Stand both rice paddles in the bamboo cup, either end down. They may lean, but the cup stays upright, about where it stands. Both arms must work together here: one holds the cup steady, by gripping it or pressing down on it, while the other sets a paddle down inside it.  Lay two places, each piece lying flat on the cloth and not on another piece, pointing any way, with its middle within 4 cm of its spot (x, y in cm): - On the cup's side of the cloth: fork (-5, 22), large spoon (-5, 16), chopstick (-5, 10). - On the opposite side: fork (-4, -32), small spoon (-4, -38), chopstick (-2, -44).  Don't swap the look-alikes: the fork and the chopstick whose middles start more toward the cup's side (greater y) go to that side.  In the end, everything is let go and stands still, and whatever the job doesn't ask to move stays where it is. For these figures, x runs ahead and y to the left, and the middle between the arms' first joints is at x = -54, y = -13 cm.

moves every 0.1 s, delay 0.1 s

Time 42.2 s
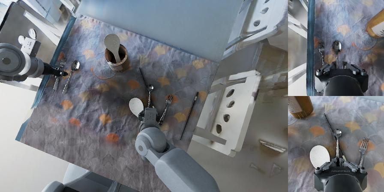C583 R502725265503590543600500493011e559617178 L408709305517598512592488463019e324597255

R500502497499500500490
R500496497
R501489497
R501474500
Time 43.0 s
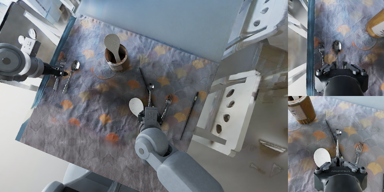C583 R502713265502591541600501493011e561611175 L408709305517598512592488463019e324597255

R500495501
hold
hold
R516499491500505499490 L515501496500497500500
R531500483500510499490 L530502491500494499500
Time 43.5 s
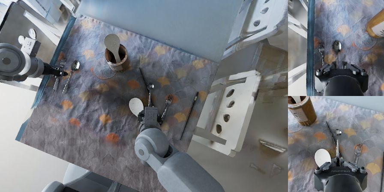C583 R503710264503591542600500492011e562610173 L409710305517598512593488464019e326597256

R548501474500515500490 L549502485500492499500
R556502467500517501490 L558502483500489499500
R555513468500516500490 L565501482501489498500
R546523472499514500490 L562502482501489498500
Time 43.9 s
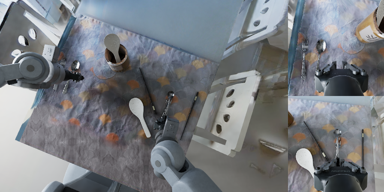C583 R525711253513590541595500469011e566609158 L432711298517597515597486481019e340601265

R525532482499508500490e500515484 L562502481500489498500e541530515
R510534494e497520498 L562502483500489498500e542539511
R499526498 L562503484500488498500
R499514499 L562502484500487498500
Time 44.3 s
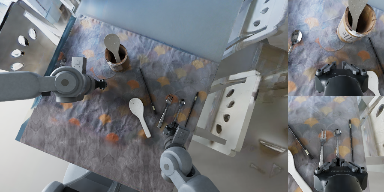C583 R531723248516591539593500462011e566613153 L458712290517597518599484497019e359612270

R500506500500500500514 L561502485500487498500e552537500
R499503499499500500510 L560503486500488498500e553542494
R500501500499500500507 L562504484499487498500
L562502486500487498500
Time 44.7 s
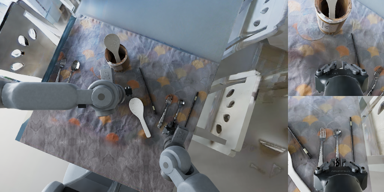C583 R531724248516591539593500462019e566614154 L481713283516597520598481512019e379623270

R501492501 L550501490500489499500e550520487
R500485501 L537503494500491500500e538519486
R500473502 L518503498500494499500
R500466501 L504500501
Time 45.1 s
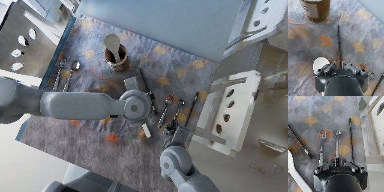C583 R531720248516591538592499462019e566612153 L500714278515596522595480525019e398630265

R500469503 L498500504
R500477502e501497490
R500489500e500501493
R499497500
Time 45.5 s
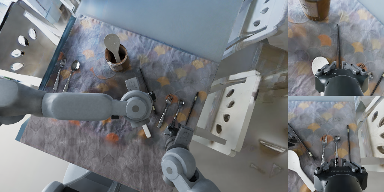C583 R531709249516591539593499462019e567609149 L500715278515596523594480526019e399630265

R499501499
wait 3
L502512503
L504525507500499500500
L502528506
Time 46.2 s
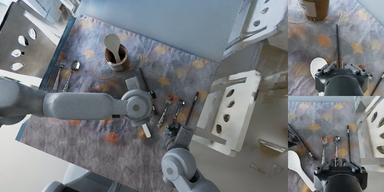C583 R531709249516591539593500462019e567609149 L501717279515596523594479526019e400631264

L501524505
L501515504
L500511501
L501506501500500501494e502507496
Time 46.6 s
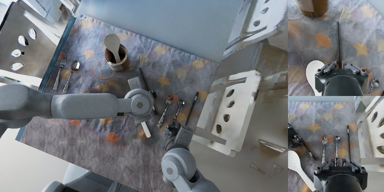C583 R531709249516591539593500462019e567609149 L502725281515596523594479527019e402635262

L499506499499500501494e501507496
L497505497499500501483
L497505497499500501486
L498504498500500501494
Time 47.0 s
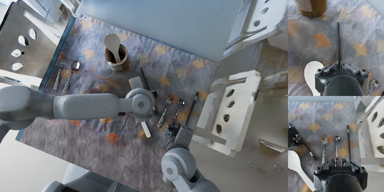C583 R531709249516591539593500462019e567609149 L503726282515596523594479527005e402636261

L498503498
L498503498
L497503498
L497497498
L498490498
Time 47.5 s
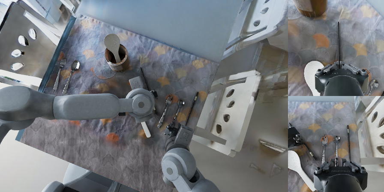C583 R531709249516591539593500462019e567609149 L502726281514596523594479528005e402635262

L500475499
L502463499
L502467499
L502477498
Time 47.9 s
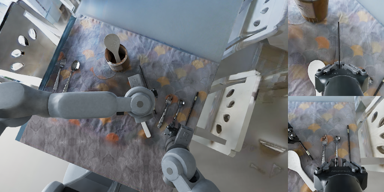C583 R531709249516591539593500462019e567609149 L503714282514596524594480528005e402632264

L500489498
L501495499
hold
L499500498
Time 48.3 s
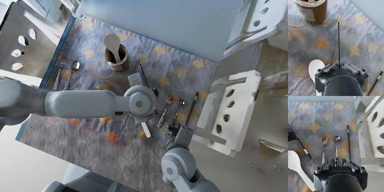C583 R531709249516591539593500462019e567610149 L503712282514596524594480527005e400630265

L499500498
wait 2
L487500490499503500496
L474500481499505501496
R484502506500492500511 L459500469500507502496
R467504512499484499511 L453499460500509502496
R448506518497475499525 L446499461500511503496
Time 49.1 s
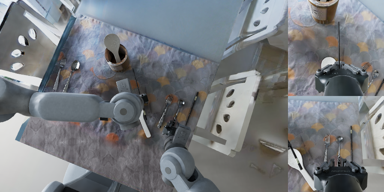C583 R527710250514591539595499469025e567610152 L489712274513597522596482522005e389630267

R439505523496470499519 L445499465500512503496
R436505525497469499530 L442499480500513503496
R437506526497469498521 L439499493500515504496e444479500
R448506521497475498523 L441498513500515504496e445474498
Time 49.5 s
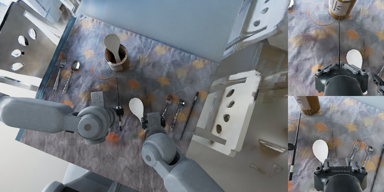C583 R502712259498593537599497513056e563612169 L464712265512597520599487505005e368627268

R459503518498480499514e482480549 L445498526500515504496
R481502510499489499508e489474532 L448499536500514504496
R499499506500497498500 L450499539500514505496
R504501501 L451499542500513505496
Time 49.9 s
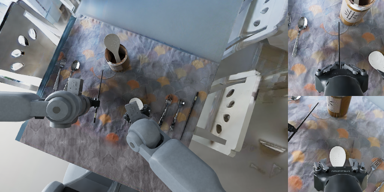C583 R488714265491594533593497536074e557606186 L439711278509598517598494480005e345617265

Re497483509 L451500544501513504496
Re496477511 L456512539501511504496
R503498501 L462524532500509504496
R502499500 L478531516499504502496
